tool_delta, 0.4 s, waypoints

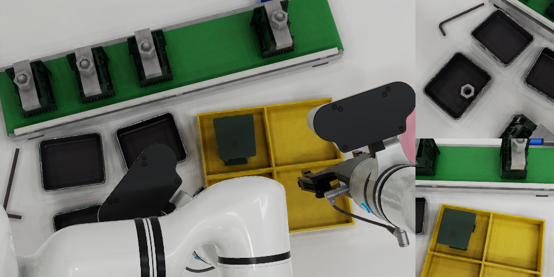R 155 813 164, -11 94 31, 94 0 35, 61. L -37 844 104, -22 96 17, 61 0 80, 9. Camera 950, 0 97 24, 100 0 0

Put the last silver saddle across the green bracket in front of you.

R500500500500500500501 L500501519500500500491
